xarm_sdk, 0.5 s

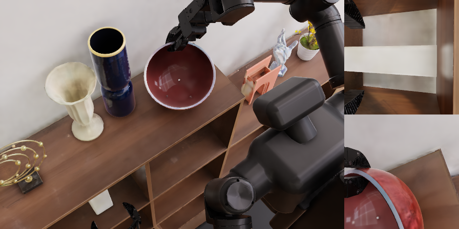R 502 35 530, 36 33 -87, -91 33 -25, 13. L 267 470 221, 98 -5 -17, -5 -100 0, 105. Camera -169 522 1539, 40 -29 -87, -59 -81 0
right.set_servo_cartesian([502.0, 34.9, 530.1, -164.2, 24.6, -103.2])
right.set_gripper_position(105)
left.set_servo_cartesian([267.1, 470.4, 221.0, 178.4, -80.2, -1.1])
left.set_gripper_position(850)

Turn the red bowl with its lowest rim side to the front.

right.set_servo_cartesian([502.0, 78.2, 535.8, -163.6, 24.5, -78.8])
right.set_gripper_position(0)
left.set_servo_cartesian([267.0, 470.3, 220.9, 178.3, -80.4, -0.9])
